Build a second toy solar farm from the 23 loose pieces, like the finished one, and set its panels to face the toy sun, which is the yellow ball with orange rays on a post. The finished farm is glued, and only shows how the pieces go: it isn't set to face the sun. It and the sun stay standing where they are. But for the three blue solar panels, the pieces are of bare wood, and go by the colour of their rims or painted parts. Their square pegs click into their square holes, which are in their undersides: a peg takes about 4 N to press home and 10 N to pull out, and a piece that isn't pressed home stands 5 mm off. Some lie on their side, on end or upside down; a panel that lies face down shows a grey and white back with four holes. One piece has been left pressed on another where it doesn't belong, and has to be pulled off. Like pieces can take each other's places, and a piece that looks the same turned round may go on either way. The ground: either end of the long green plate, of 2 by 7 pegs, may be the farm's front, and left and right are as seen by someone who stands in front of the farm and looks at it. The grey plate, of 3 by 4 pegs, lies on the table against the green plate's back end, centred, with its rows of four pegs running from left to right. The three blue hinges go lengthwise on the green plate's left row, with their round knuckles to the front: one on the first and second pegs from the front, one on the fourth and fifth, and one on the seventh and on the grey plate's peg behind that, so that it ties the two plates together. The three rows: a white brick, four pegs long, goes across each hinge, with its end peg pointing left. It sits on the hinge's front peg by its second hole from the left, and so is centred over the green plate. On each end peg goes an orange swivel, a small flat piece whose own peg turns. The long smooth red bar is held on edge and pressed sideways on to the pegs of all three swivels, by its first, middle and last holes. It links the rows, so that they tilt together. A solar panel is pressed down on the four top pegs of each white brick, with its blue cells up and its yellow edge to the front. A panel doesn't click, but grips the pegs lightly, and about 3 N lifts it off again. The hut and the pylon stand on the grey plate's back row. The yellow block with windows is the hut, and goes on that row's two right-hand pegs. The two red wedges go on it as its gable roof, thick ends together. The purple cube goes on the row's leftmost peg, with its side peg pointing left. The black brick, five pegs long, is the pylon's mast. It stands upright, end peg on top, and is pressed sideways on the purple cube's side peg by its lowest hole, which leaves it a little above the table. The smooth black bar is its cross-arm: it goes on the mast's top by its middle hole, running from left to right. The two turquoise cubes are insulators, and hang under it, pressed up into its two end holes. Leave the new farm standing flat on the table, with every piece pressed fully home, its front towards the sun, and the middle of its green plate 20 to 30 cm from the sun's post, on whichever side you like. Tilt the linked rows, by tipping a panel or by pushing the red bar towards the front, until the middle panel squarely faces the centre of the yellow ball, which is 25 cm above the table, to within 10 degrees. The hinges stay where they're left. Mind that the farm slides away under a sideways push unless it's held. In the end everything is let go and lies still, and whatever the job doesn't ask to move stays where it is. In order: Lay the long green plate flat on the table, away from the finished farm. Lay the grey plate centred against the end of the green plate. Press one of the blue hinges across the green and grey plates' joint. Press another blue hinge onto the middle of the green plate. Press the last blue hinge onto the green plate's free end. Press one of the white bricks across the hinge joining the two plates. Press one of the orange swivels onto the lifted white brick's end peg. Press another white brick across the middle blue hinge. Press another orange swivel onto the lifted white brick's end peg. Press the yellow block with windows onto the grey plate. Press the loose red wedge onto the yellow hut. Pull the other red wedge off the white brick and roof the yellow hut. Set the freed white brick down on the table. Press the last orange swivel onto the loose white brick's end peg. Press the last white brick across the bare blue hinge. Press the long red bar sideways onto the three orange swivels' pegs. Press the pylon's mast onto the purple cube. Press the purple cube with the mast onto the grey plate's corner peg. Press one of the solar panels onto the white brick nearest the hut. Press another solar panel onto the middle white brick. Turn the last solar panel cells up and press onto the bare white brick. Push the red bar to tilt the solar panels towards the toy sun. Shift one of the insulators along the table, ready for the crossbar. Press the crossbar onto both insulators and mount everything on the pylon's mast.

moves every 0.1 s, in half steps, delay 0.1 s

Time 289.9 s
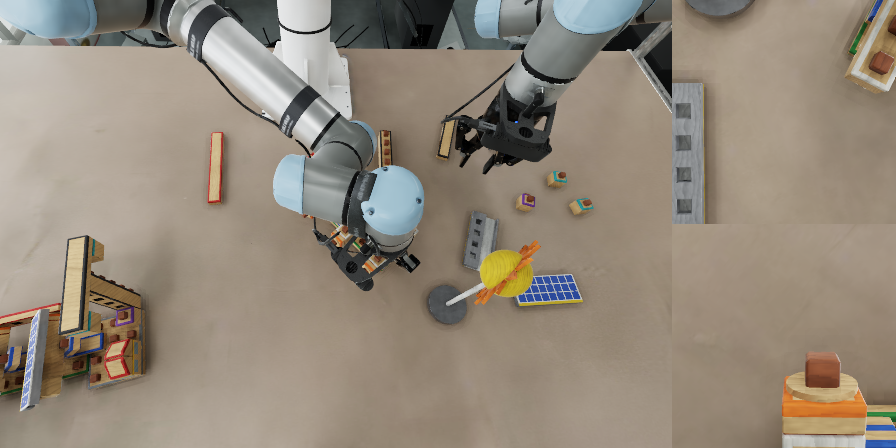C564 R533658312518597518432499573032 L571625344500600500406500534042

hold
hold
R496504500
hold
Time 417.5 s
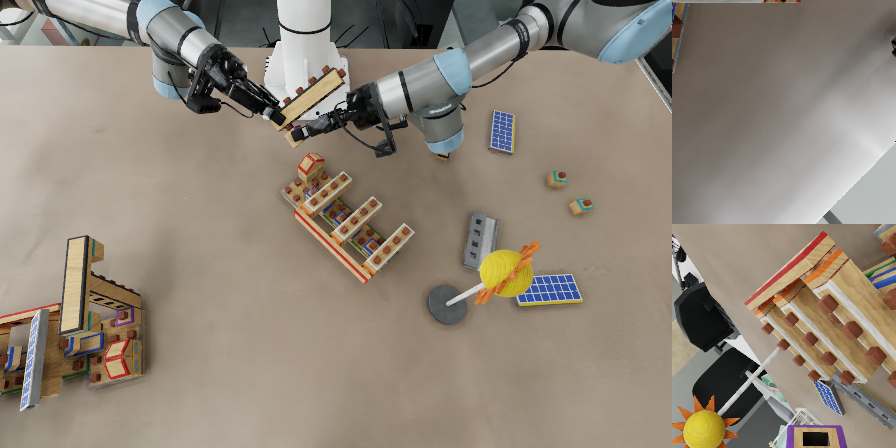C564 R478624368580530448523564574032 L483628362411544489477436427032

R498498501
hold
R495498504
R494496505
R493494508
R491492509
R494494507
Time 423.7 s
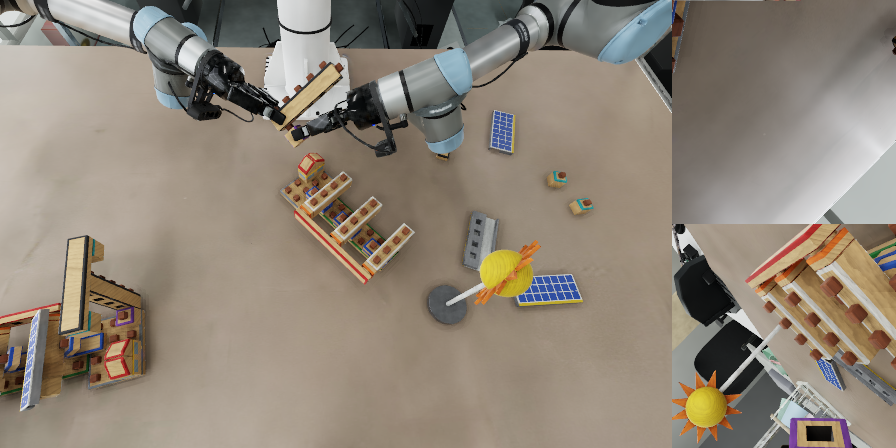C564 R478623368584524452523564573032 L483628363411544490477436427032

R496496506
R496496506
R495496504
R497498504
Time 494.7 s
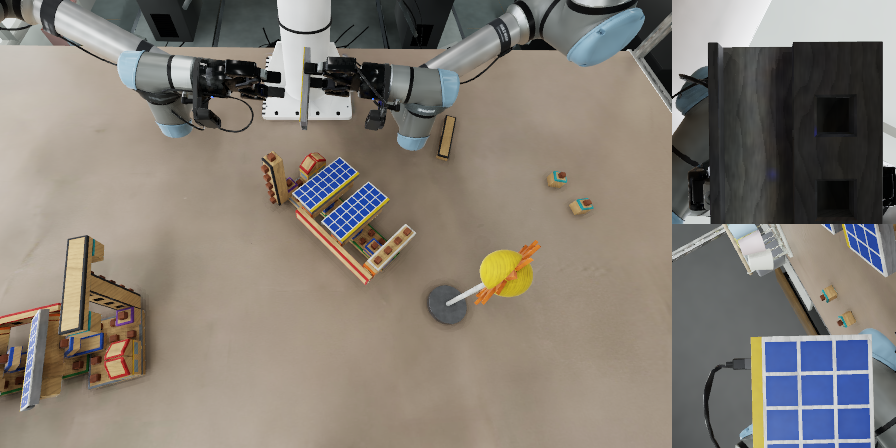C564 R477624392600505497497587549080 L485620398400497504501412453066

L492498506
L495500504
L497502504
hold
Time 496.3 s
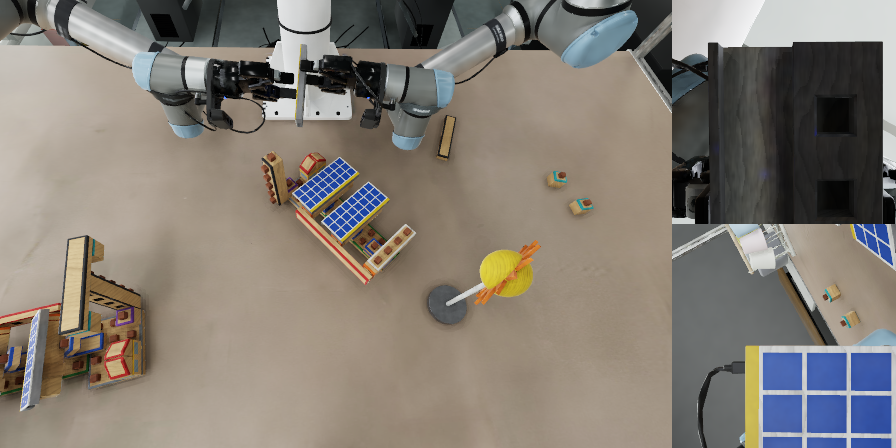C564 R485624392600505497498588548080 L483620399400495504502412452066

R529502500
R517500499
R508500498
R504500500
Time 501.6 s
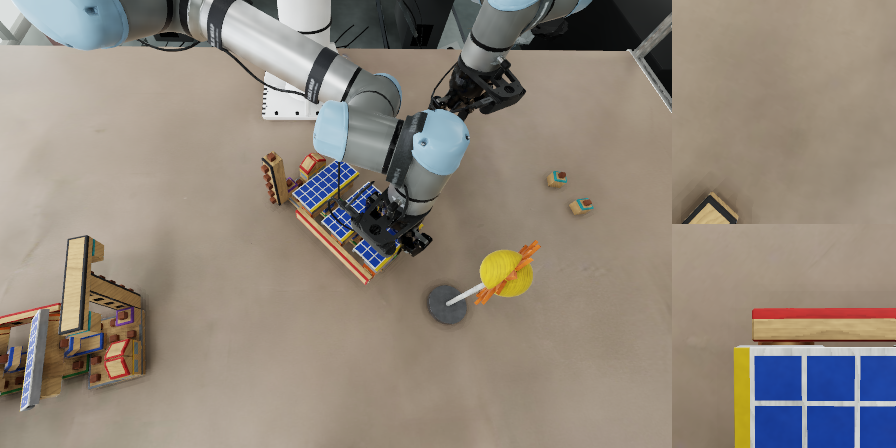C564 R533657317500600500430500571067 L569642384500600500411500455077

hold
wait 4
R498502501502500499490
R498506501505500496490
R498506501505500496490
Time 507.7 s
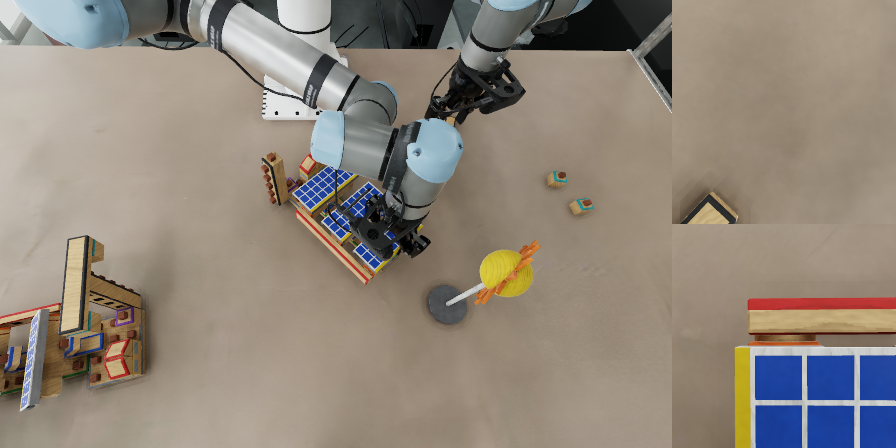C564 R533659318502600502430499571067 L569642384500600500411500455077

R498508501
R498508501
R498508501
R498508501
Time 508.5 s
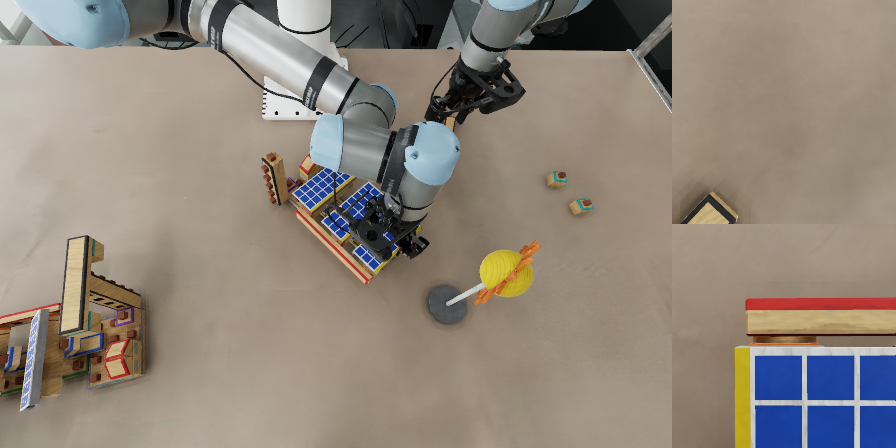C564 R533661318502600502430500571067 L569642384500600500411500455077

hold
hold
R499502503
R499504503
R497506504
R497506504
R495506504
R497506504
R497506504
R495506504
R495506504
R495506504
R495506504
R497506504
R497506504
R497508504
R495508504
R495508504
R500500500
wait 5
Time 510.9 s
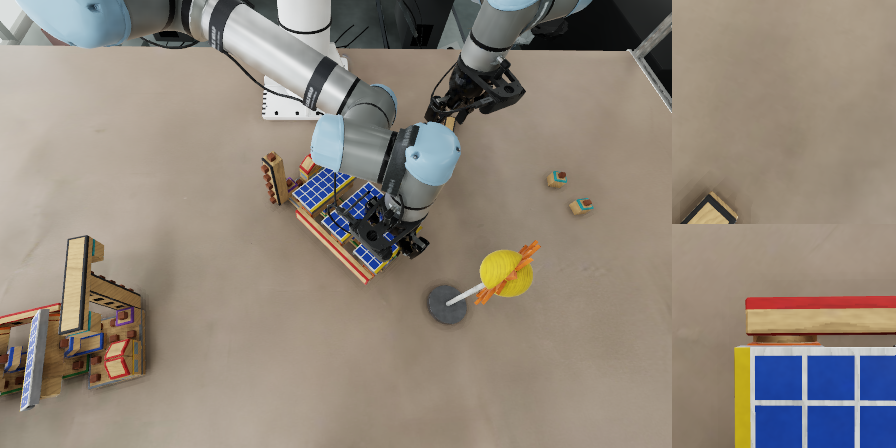C564 R533661318502600502430500571067 L569642384500600500411500455077

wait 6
R498502501
R496502502
R496504502
R495504503
R495506503
R495508503
R495508503
R495506503
R495506503
R495506503
R495506503
R495506503
R495506503
R495506503
R495506503501500502514
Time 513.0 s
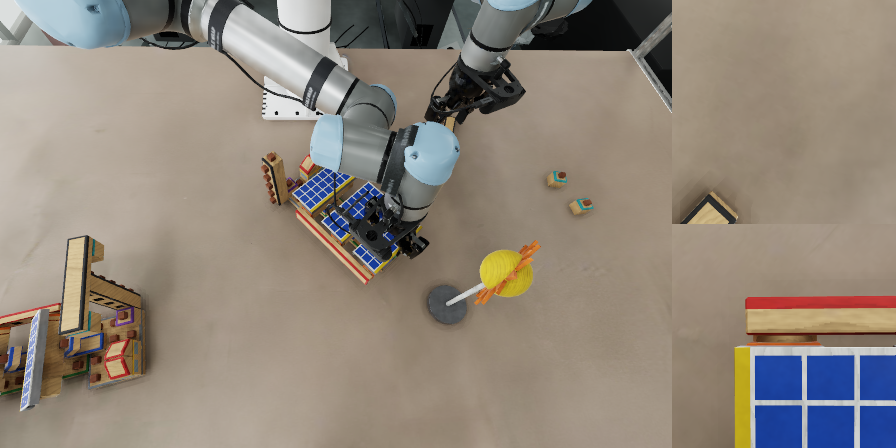C564 R533661318502600502430500571067 L569642384500600500411500455077

R495506503501500502510
R495506503501500502510
R495506503501500502510
R495486503501500502510
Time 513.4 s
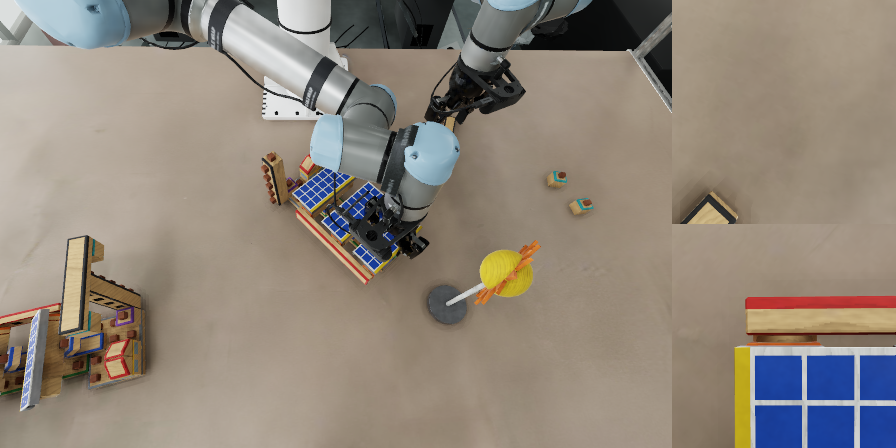C564 R533661318502600502430500571073 L569642384500600500411500455077

R495460498
R495438498499498498460 L480502494500490500473
R494424496499494498460 L458504491500482500473
R469428499499472489460 L415508485500460500473
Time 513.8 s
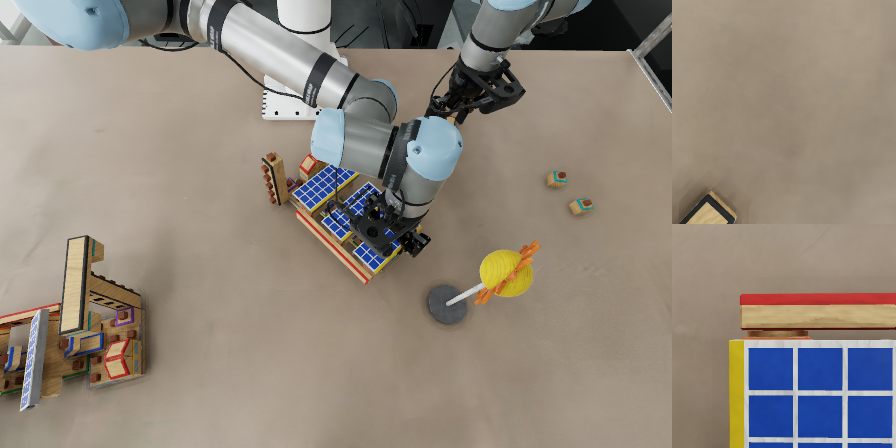C564 R533658319501600503430499571077 L569642383500600500411500454077

R445438506499450480490 L380512480500442500490
R398452518498418468460 L340514472500416500486
R359464530498394459460 L312514468500398500500
R322476540496376451460 L292514464502380499500
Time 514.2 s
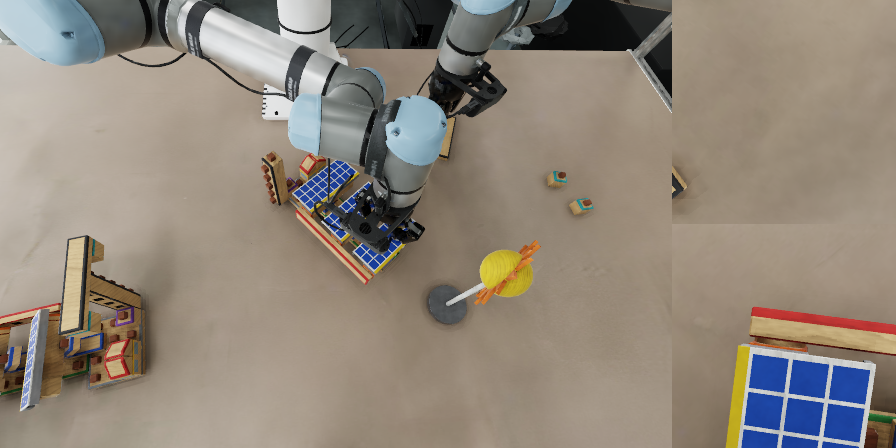C564 R528651319508600503418505557039 L556643381500600500423500436050

R298484550495364447463 L281512463502370499500
R289492554496360444468 L276514463502362499500
R286498558496360444479 L274514464500356500500
R302504554495368447493 L281516465500354500500
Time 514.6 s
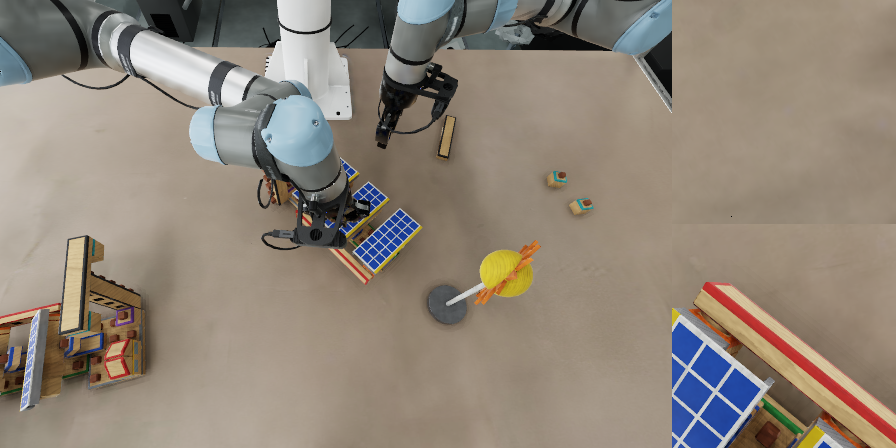C564 R505650325525596512403524507004 L530645376500600500466500406050

R321508552496378451500 L289518466500354500500
R355512545495396458500 L313520470500364500500
R385516537496410464500 L334522473500374500500
R421516529498432472500 L368522479500392500500
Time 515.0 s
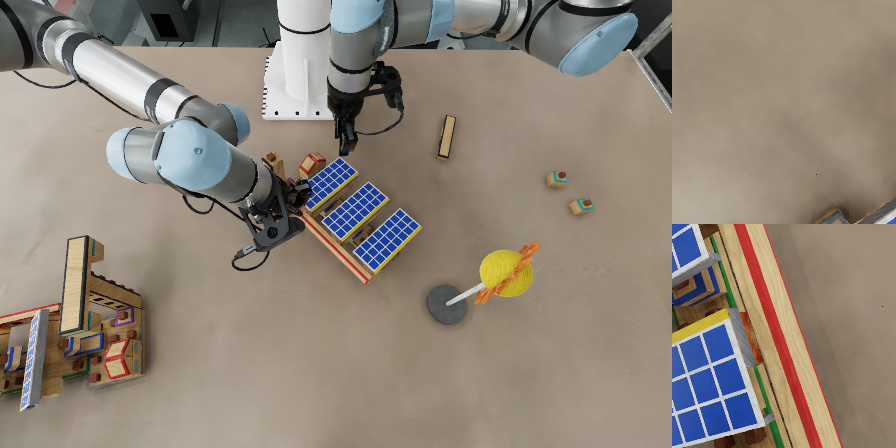C564 R484651331534590526419542460001 L506647371500600500525500403050

R450516520499448479500 L395524484501408502500
R470512512499466485500 L427522491501430502500
R483508506500480491500 L451522495501446502500
R490504502500490496500 L471516499500466500500
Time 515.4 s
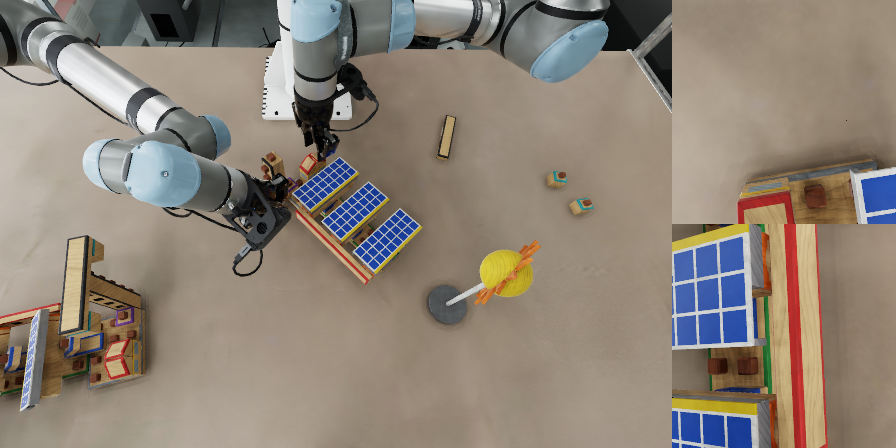C564 R477653334535587534436549442001 L492650369500600500561500421050

R493500499 L482512500500480500500
R495500498 L489506501500490500500
R496498497 L495504503
R496498497 L495502503
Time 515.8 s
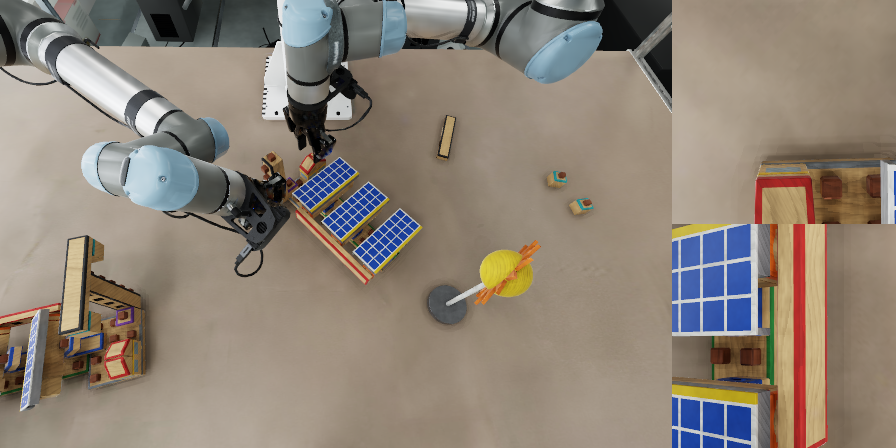C564 R476654335535586536438550439001 L490651369500600500570500428050

L497502504
L497502504
hold
hold
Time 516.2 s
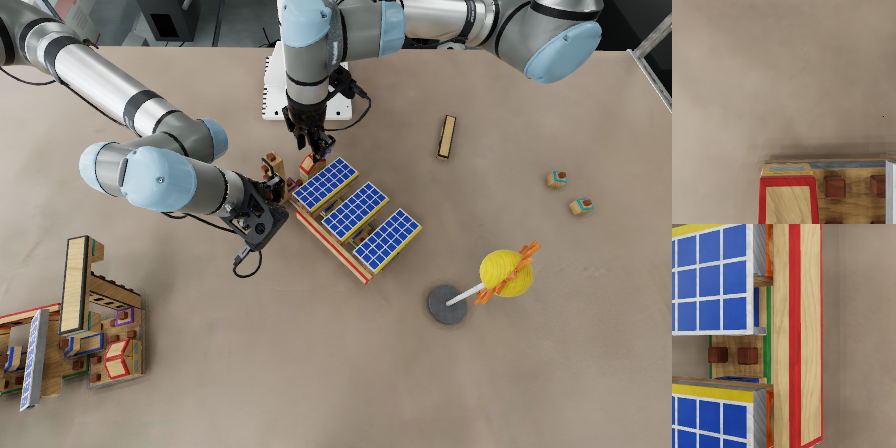C564 R476654334535587536438550440001 L489651369500600500570500429050

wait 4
R507516506 L499482498
R514530511 L499464498
R522546518 L499456498
R527558525 L499450498
R526556523 L499488498500498500500
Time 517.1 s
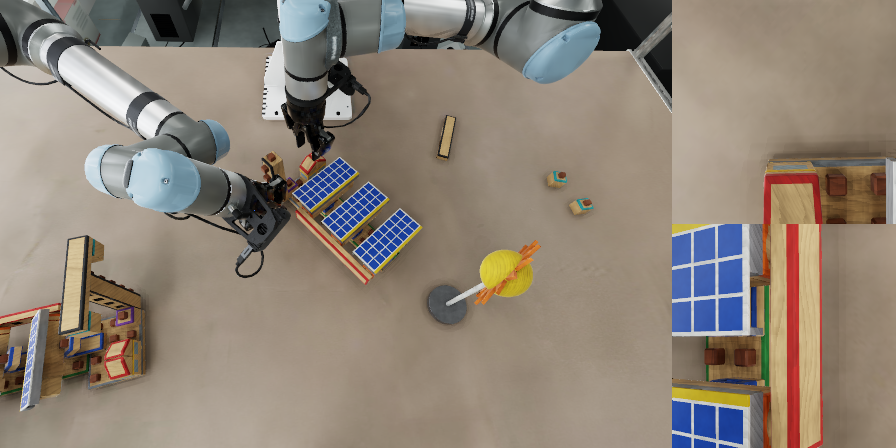C564 R477656335535587535438550440001 L489649369500600500570500428050

R526550521 L499524498
R518536516 L501554497
R512524512 L501574497
R508514507 L503580501
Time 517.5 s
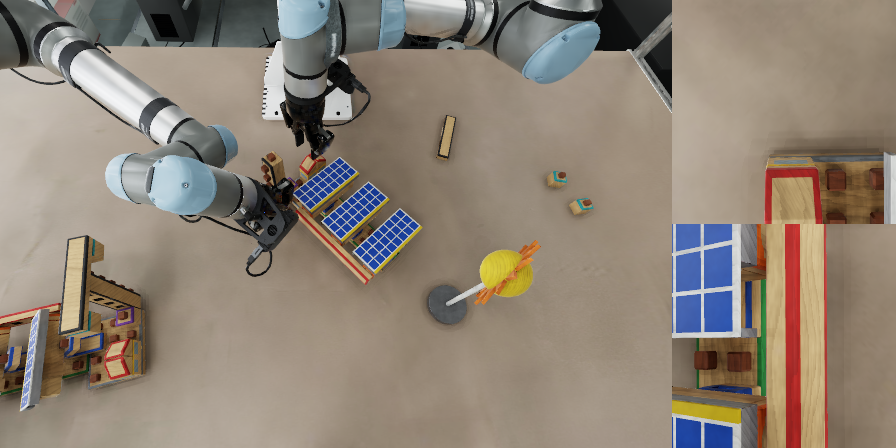C564 R479662337535587535438550440001 L488649369500600500570500429050

R504508505 L503578501
R504504503 L503566501
R504502503 L503556501
R504502503 L503540501
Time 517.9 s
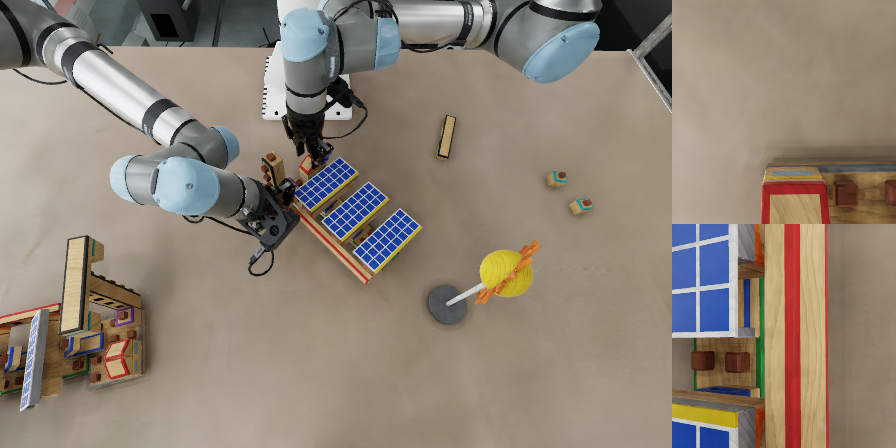C564 R480663338535587535438550440001 L488658369500600500570500429050

L503526501
L503516501
L502508499
L502504499
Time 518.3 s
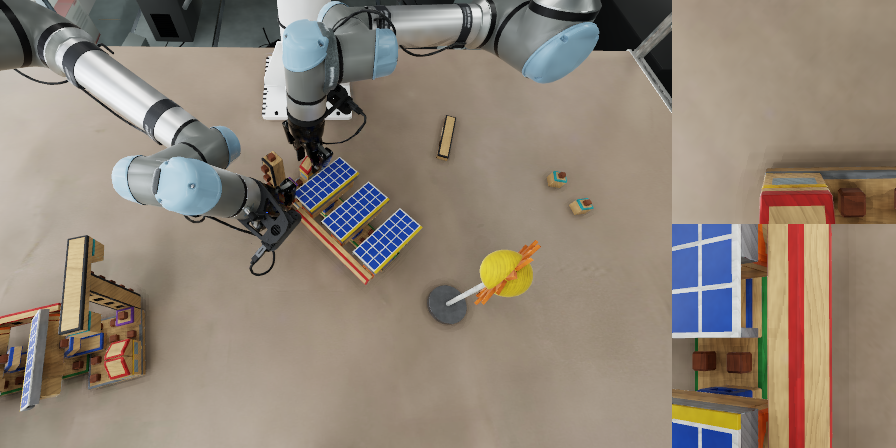C564 R480663338535587536438550440001 L488662369500600500570500429050

hold
hold
hold
L502498499500500500460
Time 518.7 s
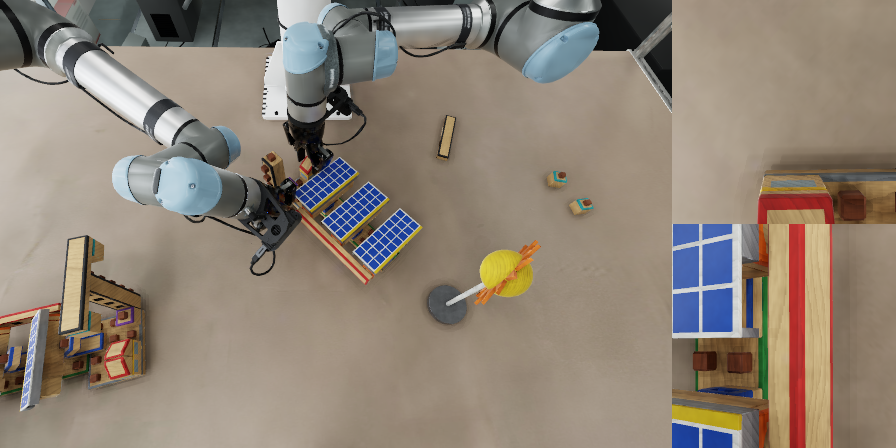C564 R480663338535587536438550440001 L489663369500600500570500429050

L502498499500500500460
L500498500500500500460
hold
L500496500500500500465
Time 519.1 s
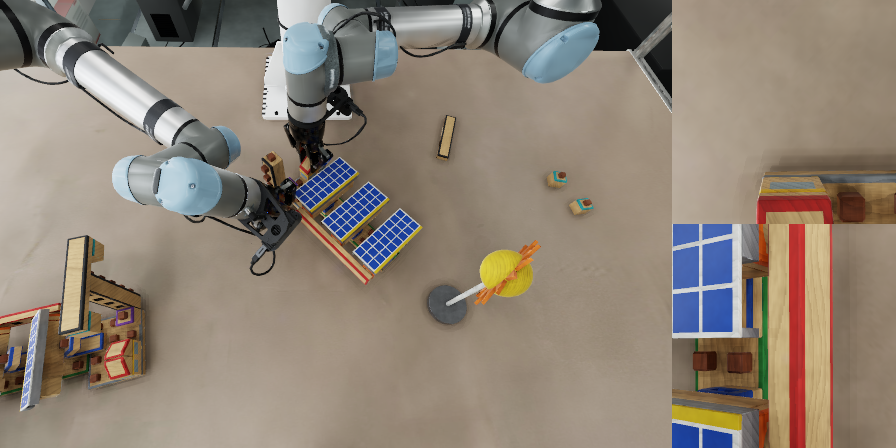C564 R480663338535587536438550440001 L489663369500600500570500429033

L500498500500500500469
L499498498500500500469
L499498498500500500469
hold
R504498494
R506498490
R511498486
R515498484
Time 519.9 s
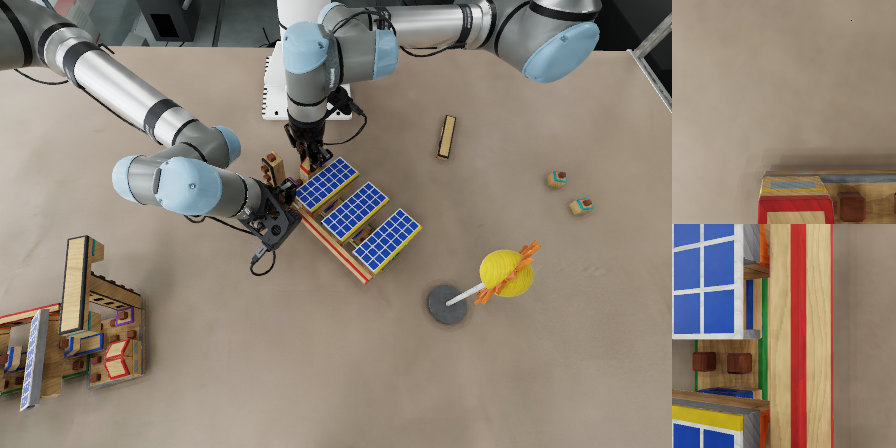C564 R480663338535587536438550440001 L489662369500600500570500429031

R516498483
R518498482
R517500481
R519502480 L497502504
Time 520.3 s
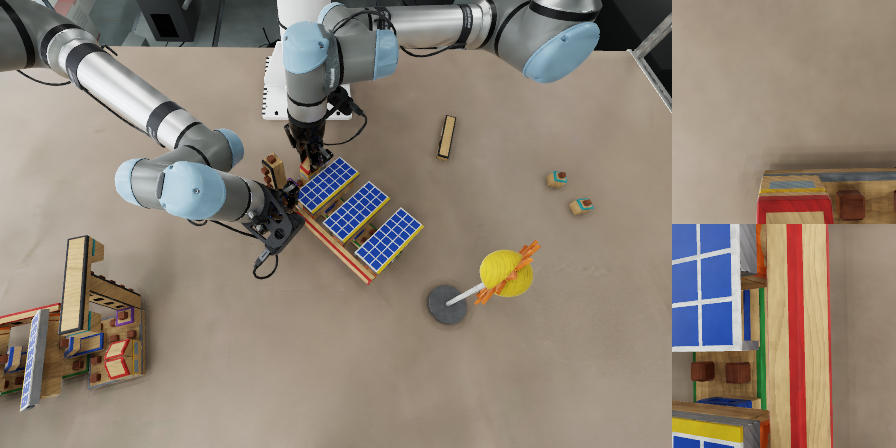C564 R482663336535586536438550440001 L489662368500600500571500429031

R519506480 L498502505
R517508481 L498502505
R516512483 L498502505
R515512484 L498502505
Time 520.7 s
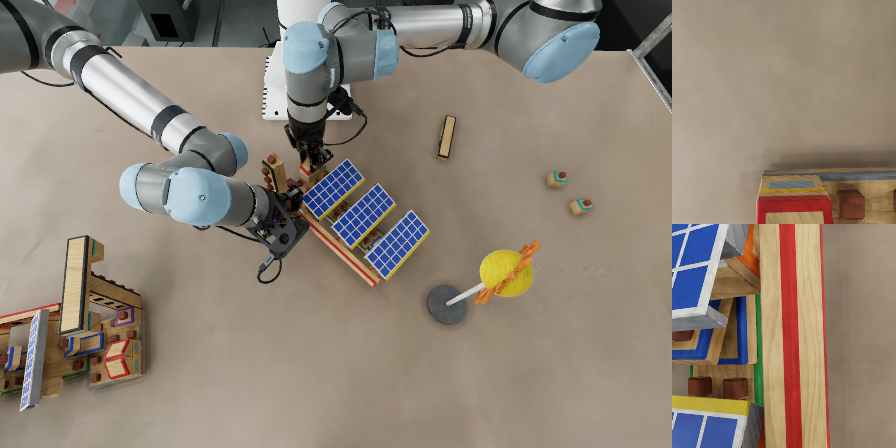C564 R484664334535586536438550440001 L489662368500600500571500429031

R510510489 L498502505
R507506492 L498502505
R504504494 L498502505
R503502496 L498502505
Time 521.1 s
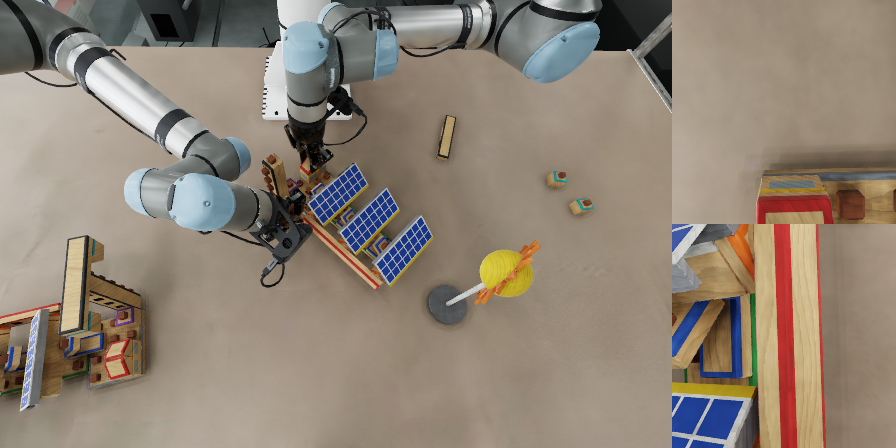C564 R485665333535586536438550440001 L489662368500600500571500429031

R503500496 L498502505
R503500496
hold
hold
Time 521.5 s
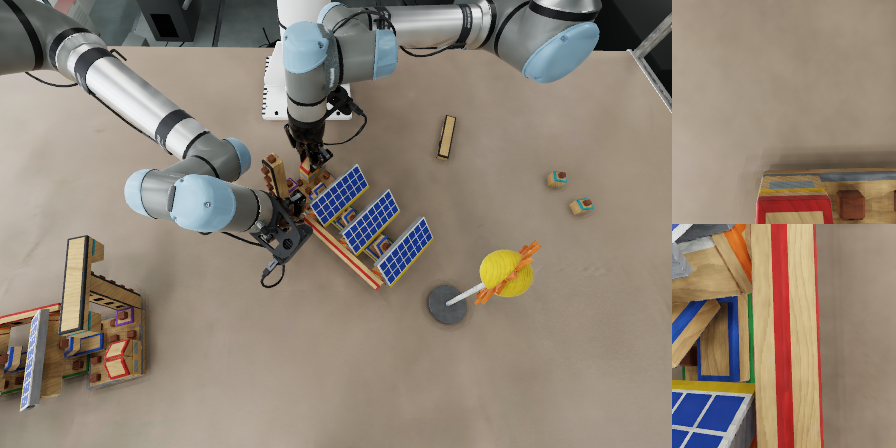C564 R485665333535586536438550440001 L489662369500600500570500429031

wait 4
R503500496
R503502496
R503502496
R503502496
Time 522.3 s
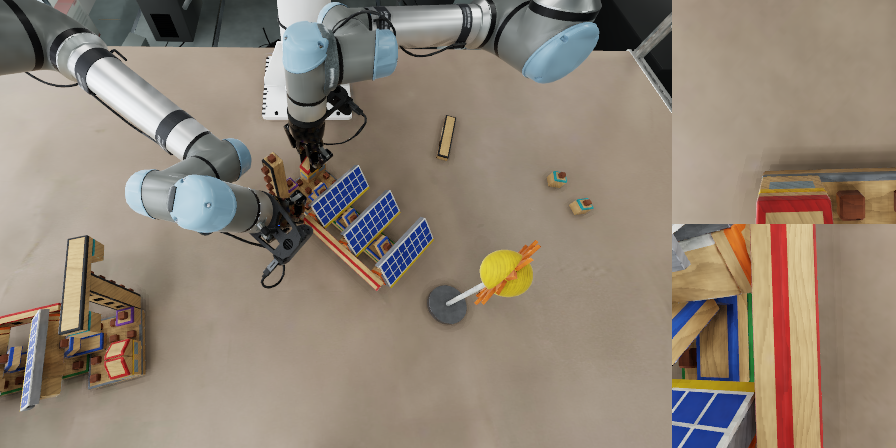C564 R485665333535586536438550440001 L489662369500600500570500429031

R503500496
hold
hold
hold
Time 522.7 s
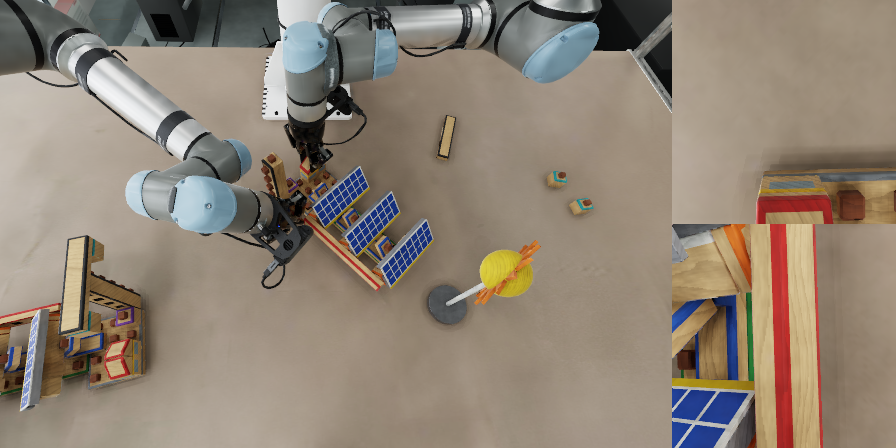C564 R485666333535586536438550440001 L489662369500600500570500429031

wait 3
R495500504
R491502509
R487490504
R481480502
R473456491500500500530 L499500498500500500514
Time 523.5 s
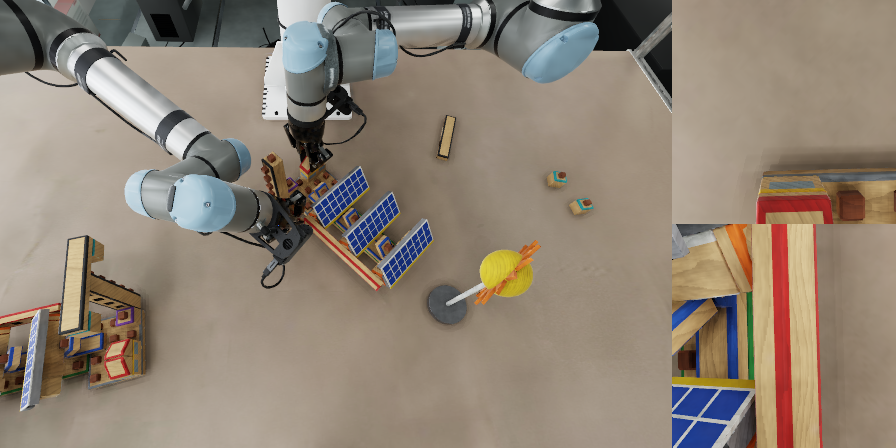C564 R485665333535587535438550439001 L489662369500600500570500429031

R467434478500500500530 L501500497500500500511
R464424471500500500530 L501500497500500500511
R463420469500500500530 L501500497500500500511
R468432475500500500521 L501484497500500500508
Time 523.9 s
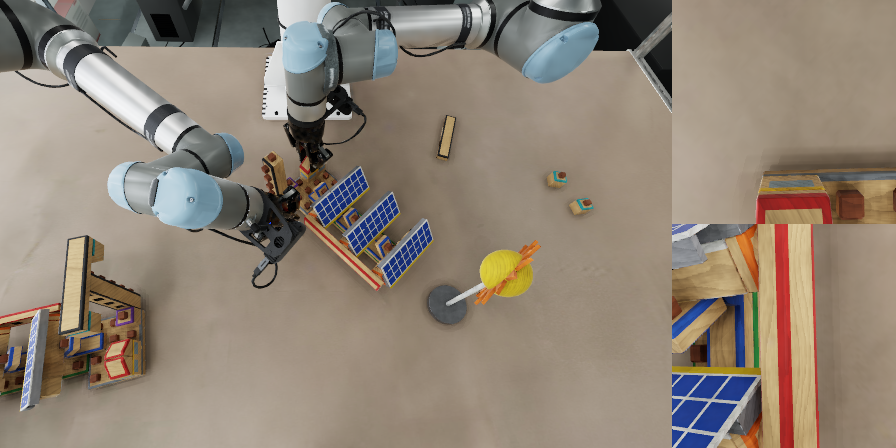C564 R482659331536587535438550439016 L489662369500600500570500429039

R474444479500500500508 L502466499
R482464486 L502440499
R488478493 L502416499
R492488497 L502410499
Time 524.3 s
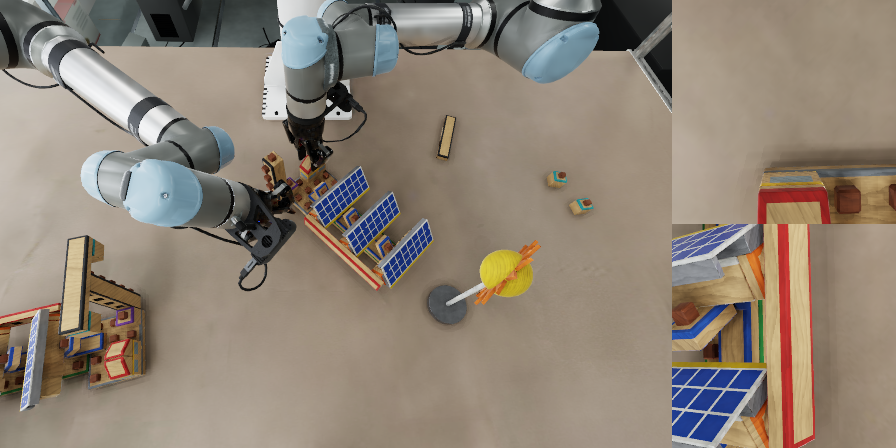C564 R479652328536587535438550439031 L489659369500600500570500429042

R496494500 L502410499
R496498500 L502426499
L502440499
L502460499
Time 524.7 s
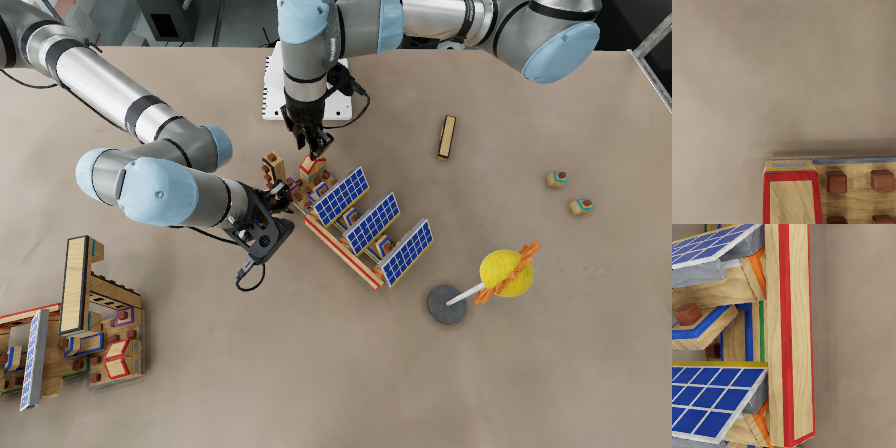C564 R479651328536587535438550439031 L489649369500600500570500429042

L502474499
L502484499
L502492499
L502496499
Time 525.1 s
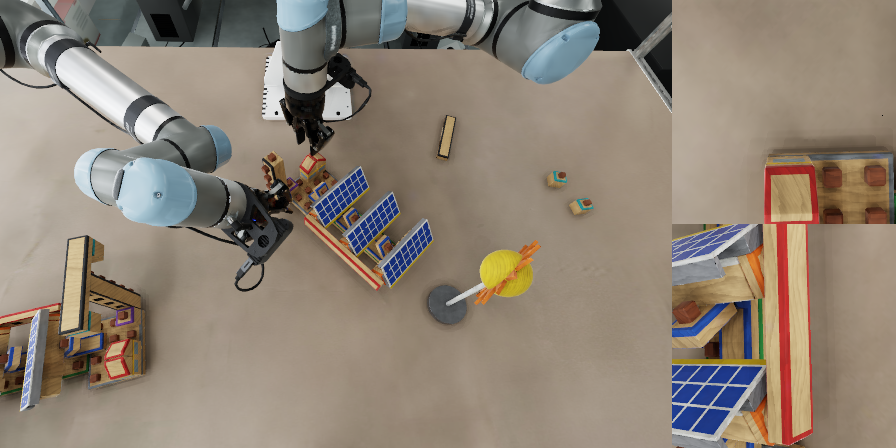C564 R478651328536587535438550439031 L489645369500600500570500429042

hold
hold
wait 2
L525500501500502500508
L549498501500504500508
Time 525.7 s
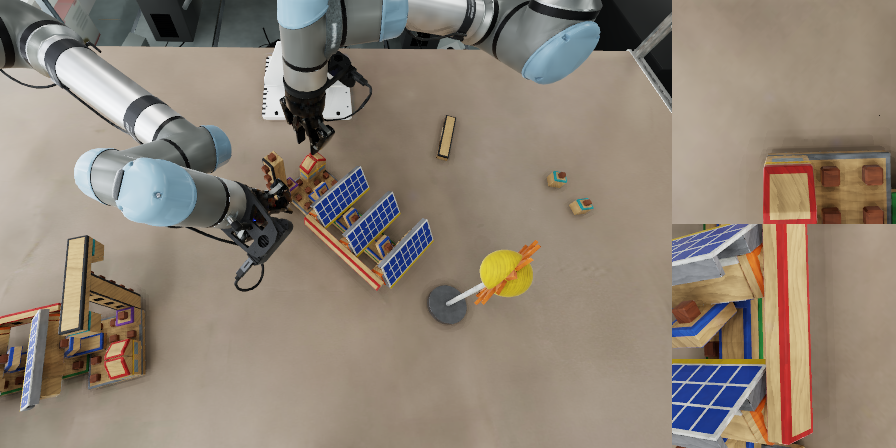C564 R478651328536587535438550439031 L489645369500600500570500429042

L599494504500512500508
L642492505500516500508
L684490510500524500500
L714490511500528500500
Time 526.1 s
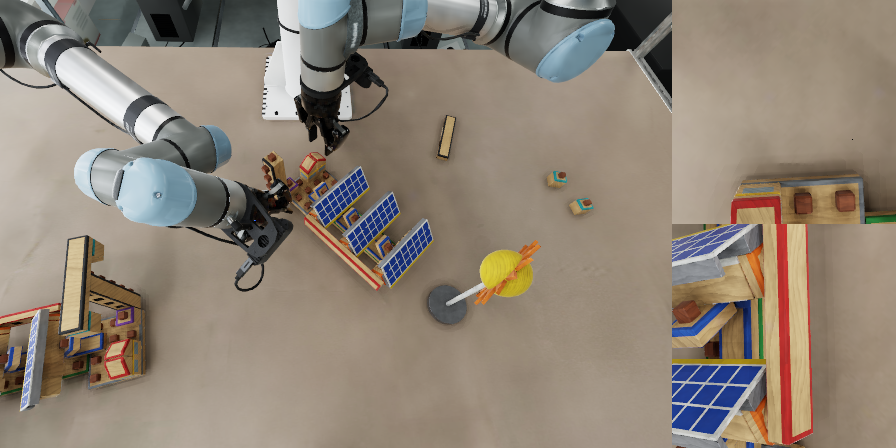C564 R478651328536587535438550439031 L499644369500600500568500426050

L732490513500532500500
L741490513500536500500
L747492515500538500500
L748494515500540500500
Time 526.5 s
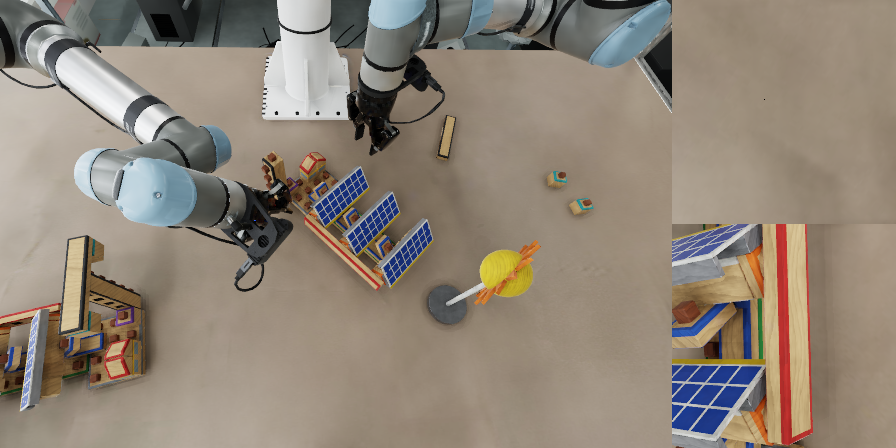C564 R478651328536587535438550439031 L526643370500600500558500418050

L749498516500540500500
L751500515500542500500
L751502515500542500500
L751504515500544500500
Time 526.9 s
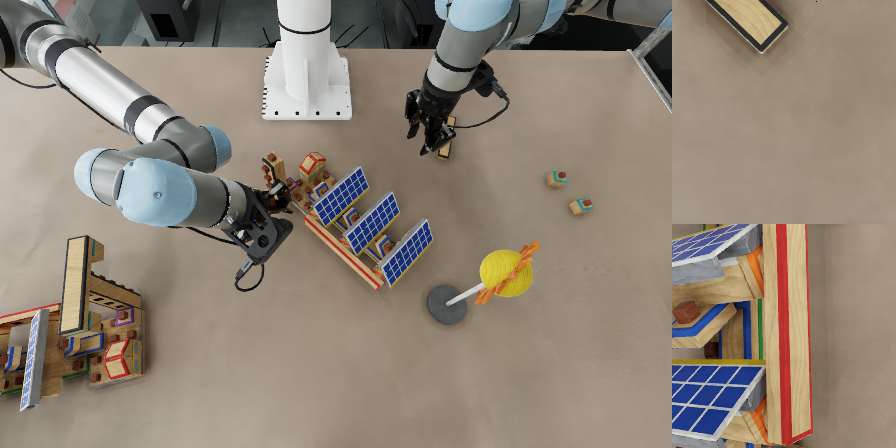C564 R478651328536587535438550439031 L556643372500600500543500410050

L750508514500544500500
L748512515500544500500
L748516515501546502500
L750522514500546500500
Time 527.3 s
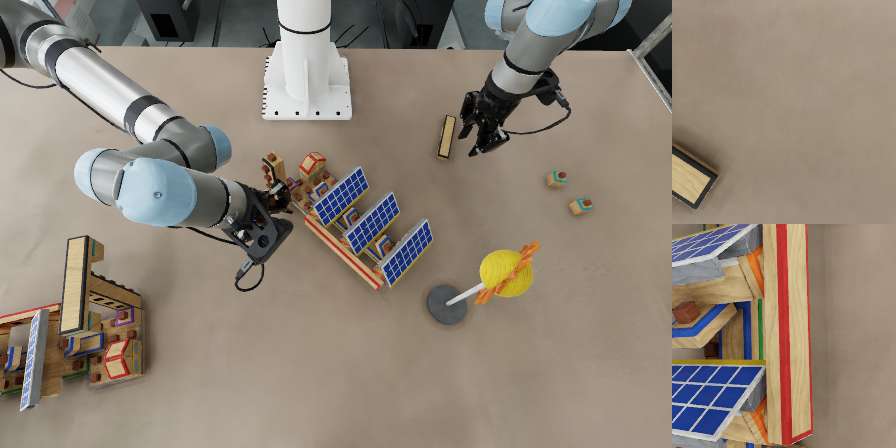C564 R478651328536587535438550439031 L585644373500600500526500403050

L750532514500546500500
L748538515500546500500
L731546512500544500500
L715550510500542500500
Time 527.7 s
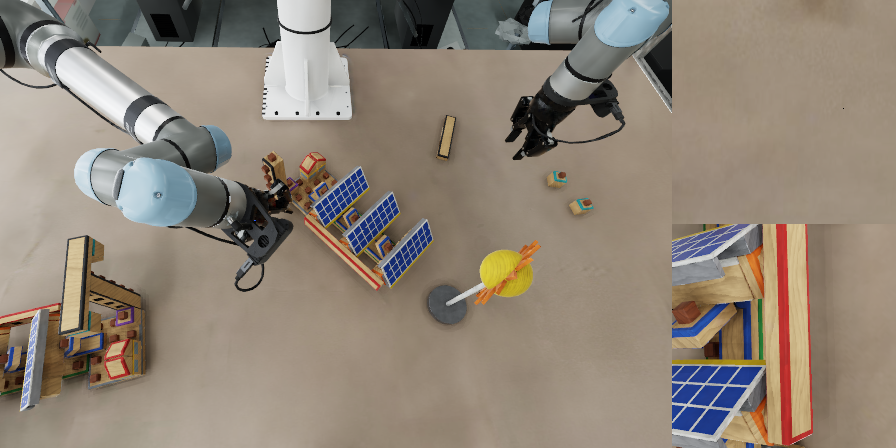C564 R478651328536587535438550439031 L615648374500600500507500400050

L681556509500538500500
L652558507500532500500
L611556505500526500500
L581550503500518500500
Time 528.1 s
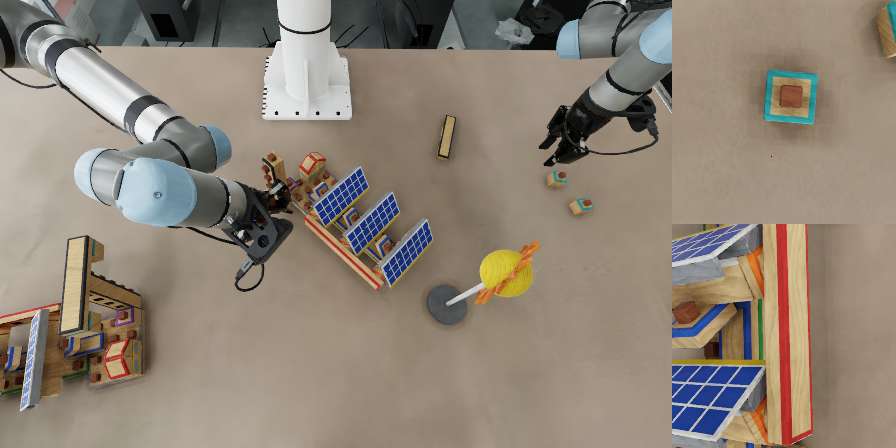C564 R478651328536587535438550439031 L637654375500600500491500400050

L550536503500512500500
L529524501500508500500
L516514501
L510508502
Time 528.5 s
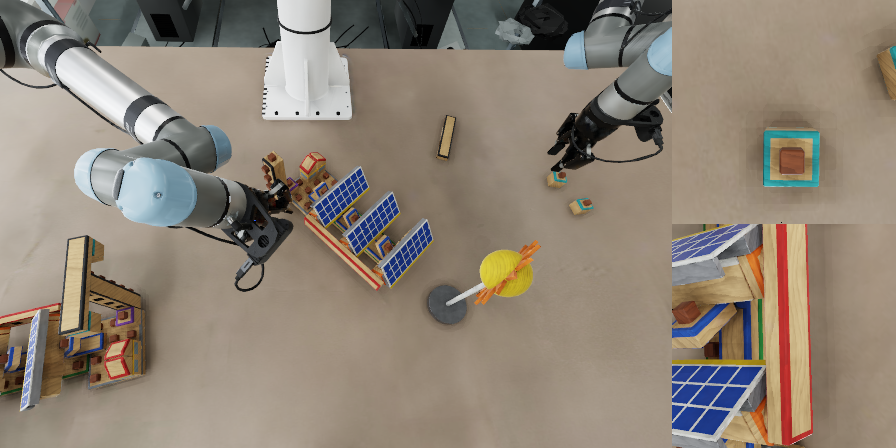C564 R478651328536587535438550439031 L645658375500600500484499401050

L505504502
L503502501
hold
hold
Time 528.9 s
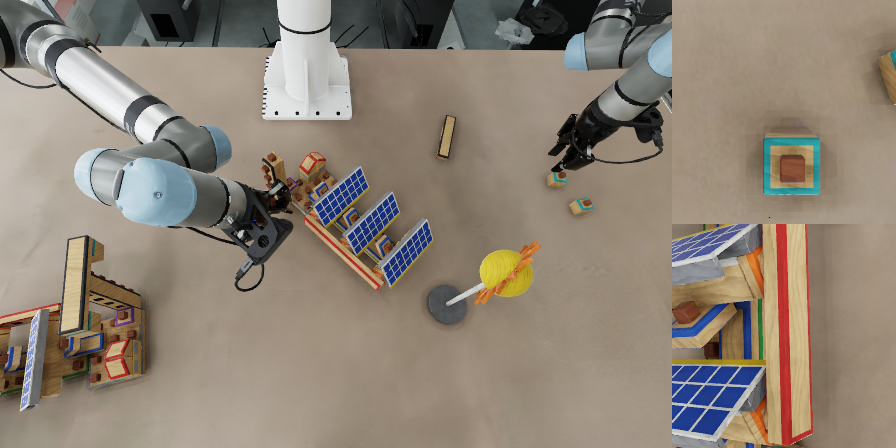C564 R478651328536587535438550439031 L645659375500600500483499401050

hold
L522514496
L542528491
L567548488
L583564483
L571578486
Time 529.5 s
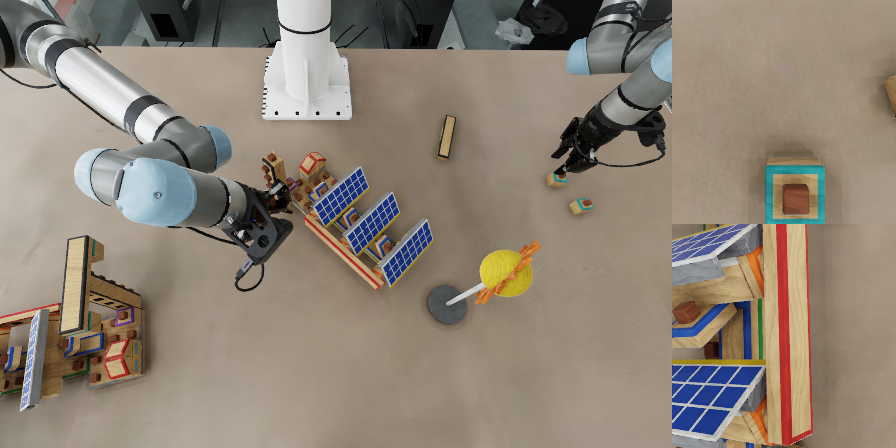C564 R478651328536587535438550439031 L650662374500600500484500401050

L553586490
L531578494
L514570498
L505550497
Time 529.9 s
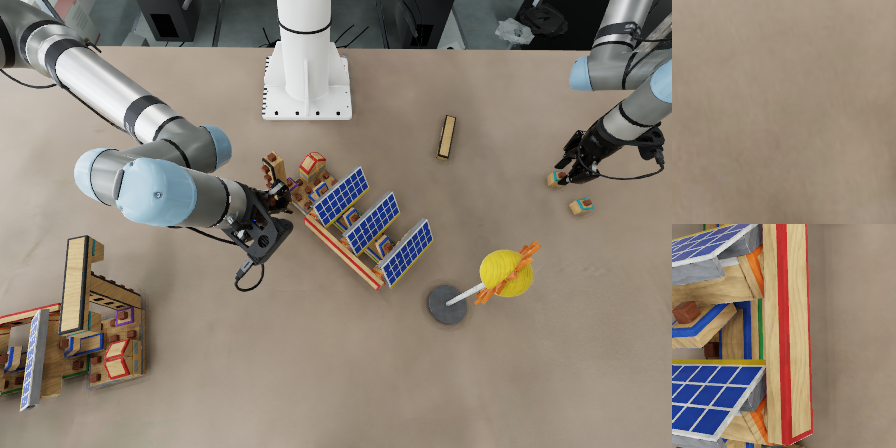C564 R478651328536587535438550439031 L657672373500600500484500401050

L501532497
L499518498
L496510497
L496504497
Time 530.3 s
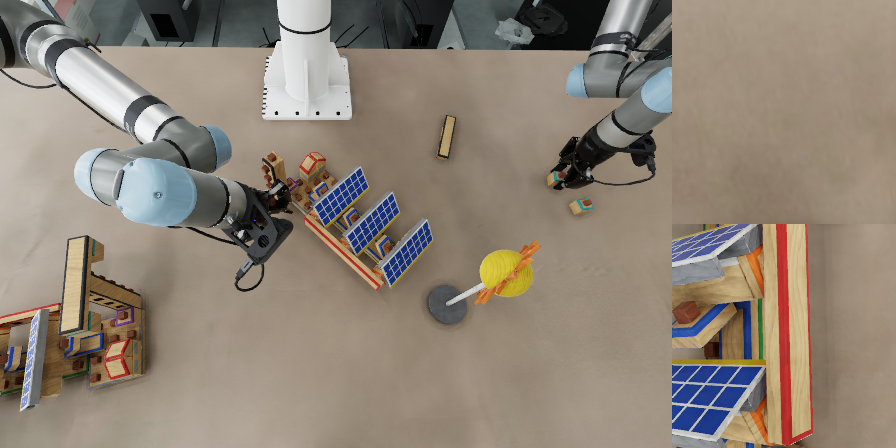C564 R478651328536587535438550439031 L658676373500600500484500401050

L496502497
hold
hold
L500498500500500500460
